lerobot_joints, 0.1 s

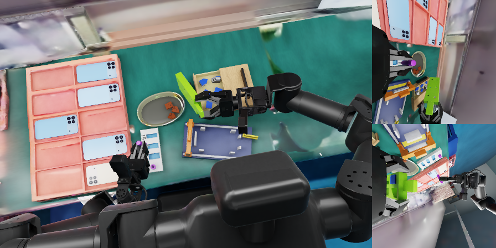R joints -48 -43 79 -88 17 -38 3, 374 32 207, 9 98 -20, 45 14 88, 76. L joints -7 87 -85 -131 53 -40 42, 272 250 171, 86 -23 -46, -13 -96 23, 15. Camera 65 122 1175, 25 -4 -97, -14 -99 0
{"right_j1.pos": -48.3, "right_j2.pos": -43.5, "right_j3.pos": 79.0, "right_j4.pos": -87.8, "right_j5.pos": 17.2, "right_j6.pos": -37.5, "right_j7.pos": 2.7, "right_grip.pos": 71, "left_j1.pos": -7.4, "left_j2.pos": 86.8, "left_j3.pos": -84.7, "left_j4.pos": -131.5, "left_j5.pos": 52.9, "left_j6.pos": -39.9, "left_j7.pos": 42.2, "left_grip.pos": 14}

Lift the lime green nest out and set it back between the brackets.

{"right_j1.pos": -49.2, "right_j2.pos": -46.9, "right_j3.pos": 78.2, "right_j4.pos": -92.0, "right_j5.pos": 25.5, "right_j6.pos": -36.7, "right_j7.pos": 0.5, "right_grip.pos": 59, "left_j1.pos": -5.1, "left_j2.pos": 85.2, "left_j3.pos": -86.8, "left_j4.pos": -135.0, "left_j5.pos": 43.9, "left_j6.pos": -34.5, "left_j7.pos": 54.7, "left_grip.pos": 0}
